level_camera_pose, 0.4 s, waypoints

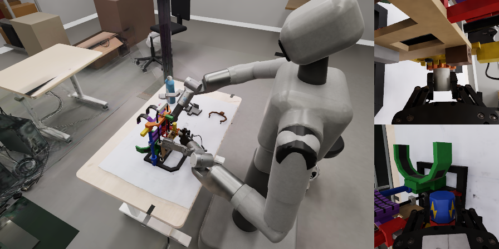R -103 740 760, -54 68 -49, 30 71 64, 32. L -26 743 711, -35 33 88, 23 -88 42, 22. Camera 844, 0 69 72, 100 0 0
R474685440446568451530571564032 L493686428465533588523412542022

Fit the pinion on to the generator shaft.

R474685440445568451530571564022 L492686428465533588523412542011
